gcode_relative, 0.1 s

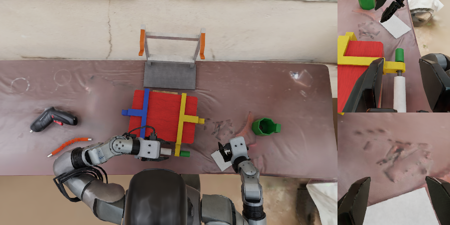R 186 -248 78, 64 18 -74, 29 -96 2, 60. L 145 -4 191, -8 -86 -50, -100 9 1, 40. Camera 158 2 860, 17 -1 -98, 4 -100 2

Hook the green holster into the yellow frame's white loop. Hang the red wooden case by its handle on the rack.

T1 G91 G1 X2.0 Y-7.5 Z-1.1 A-0.5 B-1.1 C-3.7 S72.9
T2 G91 G1 X-1.5 Y3.0 Z-9.4 A3.7 B0.5 C-0.6 S41.4
